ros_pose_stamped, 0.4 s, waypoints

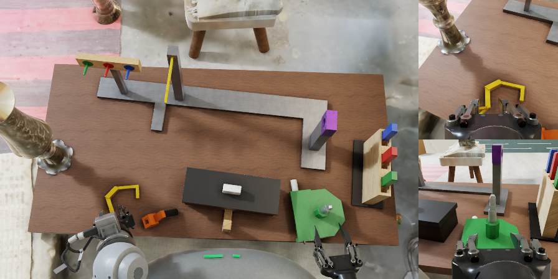R 269 -248 207, 89 14 -43, 15 -99 -1, 58. L 295 284 197, 49 29 -82, 40 -91 -9, 34. Camera 135 35 1289, 31 1 -95, 4 -100 0
right_pose: {position: {x: 0.2689, y: -0.2479, z: 0.2073}, orientation: {x: -0.843, y: -0.062, z: -0.532, w: 0.045}}
right_gripper: {position: 0.0579}
left_pose: {position: {x: 0.2953, y: 0.2843, z: 0.1973}, orientation: {x: -0.937, y: -0.183, z: -0.280, w: 0.100}}
left_gripper: {position: 0.0338}

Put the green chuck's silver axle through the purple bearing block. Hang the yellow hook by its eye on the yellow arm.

right_pose: {position: {x: 0.2683, y: -0.2466, z: 0.2022}, orientation: {x: -0.844, y: -0.062, z: -0.531, w: 0.046}}
right_gripper: {position: 0.0570}
left_pose: {position: {x: 0.2957, y: 0.2863, z: 0.1930}, orientation: {x: -0.937, y: -0.183, z: -0.280, w: 0.102}}
left_gripper: {position: 0.0311}
